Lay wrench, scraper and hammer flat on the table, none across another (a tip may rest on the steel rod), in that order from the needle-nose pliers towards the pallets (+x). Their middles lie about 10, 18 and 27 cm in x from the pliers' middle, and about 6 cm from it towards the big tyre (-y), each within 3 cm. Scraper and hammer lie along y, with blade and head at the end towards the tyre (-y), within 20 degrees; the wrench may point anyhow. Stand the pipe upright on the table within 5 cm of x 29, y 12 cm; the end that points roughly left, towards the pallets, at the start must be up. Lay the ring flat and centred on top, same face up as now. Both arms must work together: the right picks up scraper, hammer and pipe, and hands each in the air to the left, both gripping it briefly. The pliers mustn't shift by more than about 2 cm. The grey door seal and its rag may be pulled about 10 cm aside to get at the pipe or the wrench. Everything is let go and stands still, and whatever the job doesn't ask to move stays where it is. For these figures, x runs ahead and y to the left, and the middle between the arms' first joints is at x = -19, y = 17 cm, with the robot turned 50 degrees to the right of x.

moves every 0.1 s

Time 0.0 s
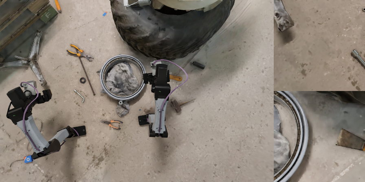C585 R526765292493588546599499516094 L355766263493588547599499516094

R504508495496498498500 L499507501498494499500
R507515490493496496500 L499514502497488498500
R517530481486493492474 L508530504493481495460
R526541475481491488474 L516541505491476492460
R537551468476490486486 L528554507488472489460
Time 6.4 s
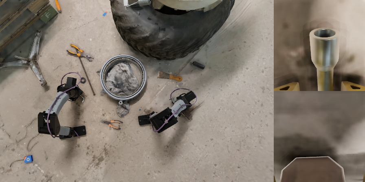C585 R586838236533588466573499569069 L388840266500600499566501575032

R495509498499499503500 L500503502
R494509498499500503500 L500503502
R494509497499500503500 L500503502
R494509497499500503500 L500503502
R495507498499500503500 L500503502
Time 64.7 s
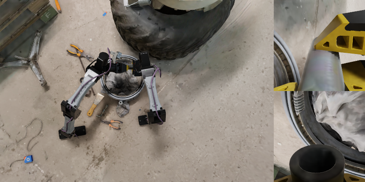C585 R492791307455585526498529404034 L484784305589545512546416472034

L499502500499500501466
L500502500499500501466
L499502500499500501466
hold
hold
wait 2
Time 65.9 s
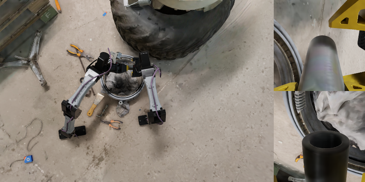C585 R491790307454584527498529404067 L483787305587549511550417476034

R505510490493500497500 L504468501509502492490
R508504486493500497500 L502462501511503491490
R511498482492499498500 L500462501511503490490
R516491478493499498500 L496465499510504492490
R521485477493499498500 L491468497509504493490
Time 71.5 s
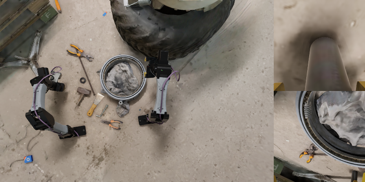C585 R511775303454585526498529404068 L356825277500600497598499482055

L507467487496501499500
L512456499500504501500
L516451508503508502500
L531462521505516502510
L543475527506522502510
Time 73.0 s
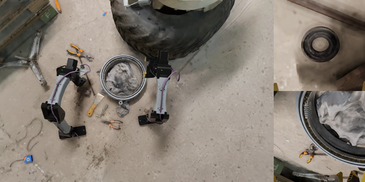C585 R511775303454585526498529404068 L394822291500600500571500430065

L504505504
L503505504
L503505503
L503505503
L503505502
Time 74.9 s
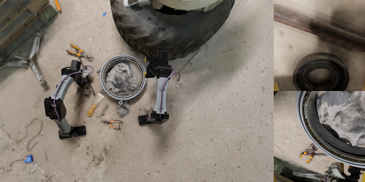C585 R511775303454585526498529404068 L395837292500600500570500429065

L499516497500500500500
L499510498
L499508498
L499507497
L498507497
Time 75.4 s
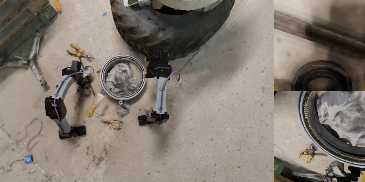C585 R511775303454585526498529404068 L395838292500600501570501429065

L498507496
L498506496
L499504498
L499502500
hold
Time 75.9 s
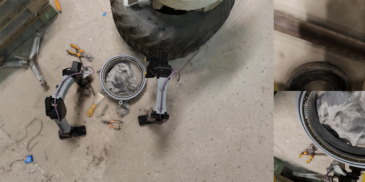C585 R511775303454584526498529404068 L395840291500600500570500429065

hold
hold
L500500500500500500460
L500500500500500500460
L500500499499500500460
L500500499499500500460
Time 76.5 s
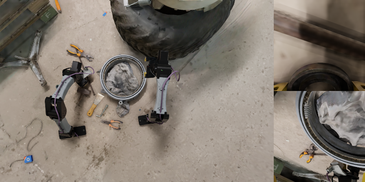C585 R511775303454584526498529404068 L395840291500600500570500429046

L500500497498500500460
L500499496498500500460
L499492492496500501490
L498486489494501501490
L493471486494502501490
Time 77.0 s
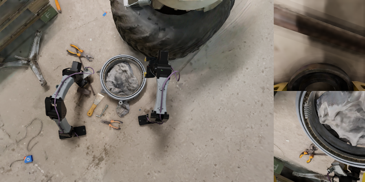C585 R511775303454584526498529404068 L395839289499600497570498429046

L488458487495503501490
L476444486498503500490
L464432486501503499490
L450424484504503499490
L443424482505503498490
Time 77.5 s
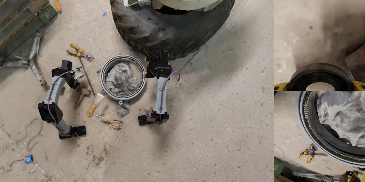C585 R511775303454584526498529404068 L383823285500600494569496427046

L439435480505503499490
L438446478505502500490
L446461480504502500490
L454471484504501500490
L470478489504501501490
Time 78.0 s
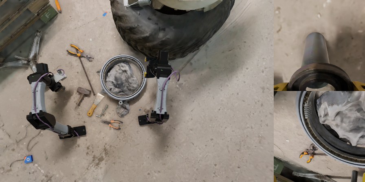C585 R511775303454584526498529404068 L359810279501600496571497430046

L481482493504501501490
L492483496504502501490
L497483497504501501490
L499482497504501501490
L499482498504500501490
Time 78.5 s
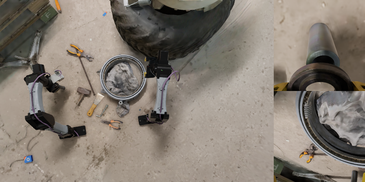C585 R511775303454584526498529404068 L356810278501600496570496429046

L498482498504500501490
L498483498504500501490
L498484499504499501490
L499489500503499501490
L499495500
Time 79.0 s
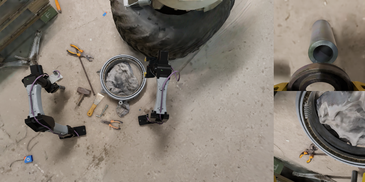C585 R511775303454584526498529404068 L356805277500600500570500428046

hold
L500502500
L500503500
L500502501
L500502500
L500502501
L500502501
L500502501
L500502500
L500502500
L500502500
L500502500
L500502500
L500502500
L500502500
L500502500
L499510505503500501490
L498519510505500501490
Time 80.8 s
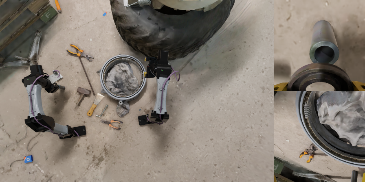C585 R511775303454584526498529404068 L356807277500600500570500429046

L500528505503500501490
L502530501502500500490
L503524499501500500490
L502517498500500500490
L501507501
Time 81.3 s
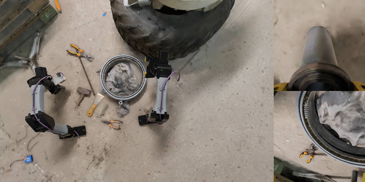C585 R511775303454584526498529404068 L356817276500600499571499429046

L501503501
hold
hold
hold
hold
L501501500500500500517
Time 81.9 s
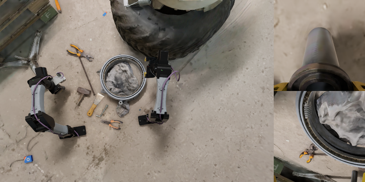C585 R511775303454584526498529404068 L356818276500600500571500429046

L501501499500500500517
L501501499500500500515
L501499500
L500497501
L500497501
L501490495498501499500
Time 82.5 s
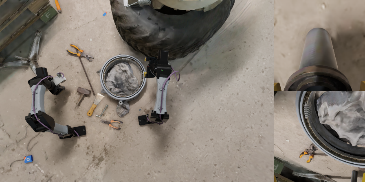C585 R511775303454584526498529404068 L356819276500600499571499430061

L503484489495501499500
L503470491496501499500
L501458495
L499459502502500500500
L499466504503500501500
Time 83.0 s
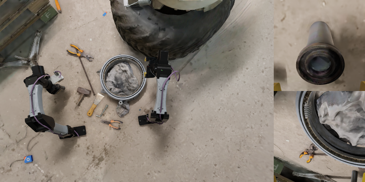C585 R511775303453584526498529404068 L356808277500600500571500429061

L500481499
L500489497
L500493496
L500494498
L500494499
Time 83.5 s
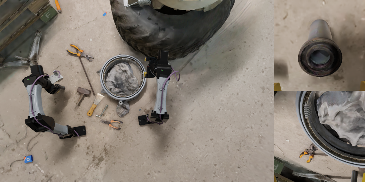C585 R511775303453584526498529404068 L356806277500600499571499429061

L500494499
L500494499
L500495499
L500497500
L500498500
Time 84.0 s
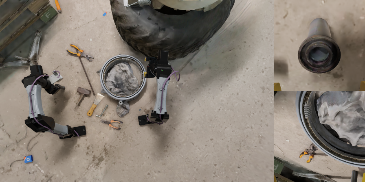C585 R511775303453584526498529404068 L356804276500600499571499429061

hold
hold
hold
hold
hold
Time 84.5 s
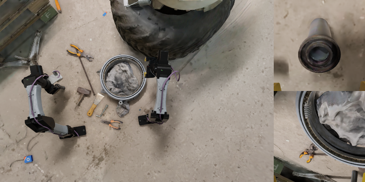C585 R511775303453584526498529404068 L356804276500600500571500429061

hold
hold
hold
hold
hold
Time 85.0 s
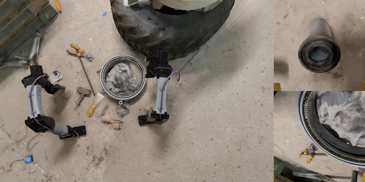C585 R511775303453584526498529404068 L356804276500600500571500429061

hold
hold
hold
hold
hold
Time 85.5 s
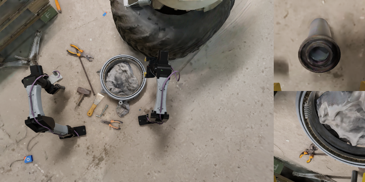C585 R511775303453584526498529404068 L356804276500600500571500429061

done
